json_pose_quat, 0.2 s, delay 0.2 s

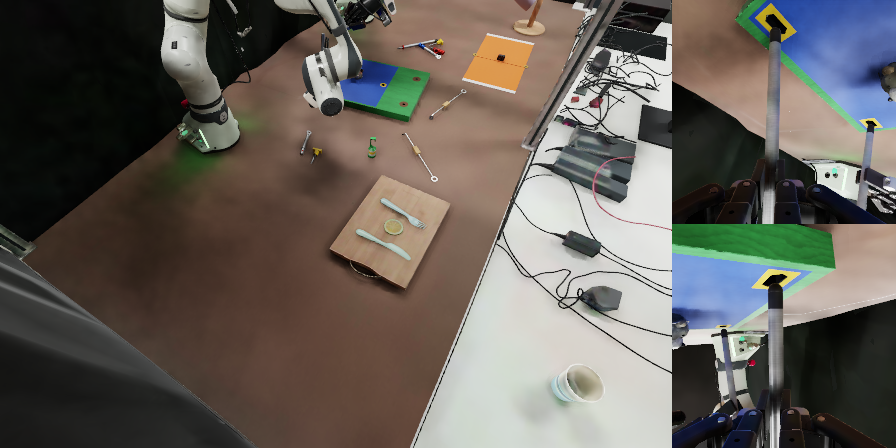R 183 -109 129, -60 78 -18, -80 -60 10, 12. L 159 78 177, -59 -56 -58, 78 -58 -23, 12. Camera 880 -1118 845, -31 47 -83, 85 52 -2
{"right": {"position": [0.183, -0.109, 0.129], "rotation": [0.252, -0.670, 0.373, 0.590], "gripper": 0.012}, "left": {"position": [0.159, 0.078, 0.177], "rotation": [0.107, 0.771, 0.445, -0.444], "gripper": 0.012}}

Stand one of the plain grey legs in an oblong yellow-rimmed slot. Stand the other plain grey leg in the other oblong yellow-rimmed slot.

{"right": {"position": [0.184, -0.111, 0.116], "rotation": [0.251, -0.670, 0.372, 0.592], "gripper": 0.000}, "left": {"position": [0.159, 0.082, 0.164], "rotation": [0.108, 0.770, 0.445, -0.444], "gripper": 0.000}}
